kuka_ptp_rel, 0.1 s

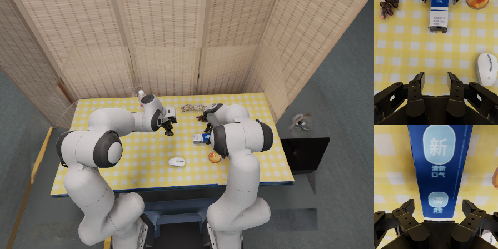R joints 6 26 -7 -126 50 139 0, 525 -195 37, -1 45 -89, -100 -4 0, 82. L joints 31 19 -49 -131 -6 149 29, 519 33 141, 2 -31 -95, -100 -8 1, 39. Camera -147 -16 1242, 54 -4 -84, -3 -100 2

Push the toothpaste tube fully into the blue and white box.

R: PTP_REL {A1 0.08, A2 -1.62, A3 -0.57, A4 -0.28, A5 -1.33, A6 -1.03, A7 1.06}
R: GRIP(85.0)
L: GRIP(79.9)
